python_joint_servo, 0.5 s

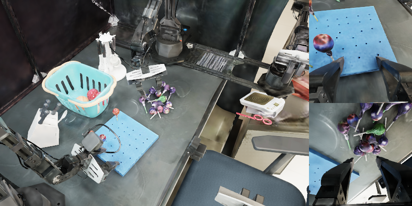R joints 8 10 17 12 63 144, -99 -95 85, -20 -2 -98, -76 -63 17, 43. L joints -19 2 80 -4 -46 4, -87 188 24, -24 -79 -57, -95 30 -2, 63. Camera -426 516 782, 31 -60 -73, -89 -46 1
right.servo_j([0.143, 0.172, 0.296, 0.209, 1.104, 2.512])
right.gripper.move(0.043)
left.servo_j([-0.340, 0.030, 1.395, -0.065, -0.802, 0.062])
left.gripper.move(0.063)

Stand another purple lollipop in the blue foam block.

right.servo_j([0.153, 0.208, 0.465, 0.317, 0.826, 2.418])
right.gripper.move(0.044)
left.servo_j([-0.339, 0.043, 1.402, -0.070, -0.772, 0.059])
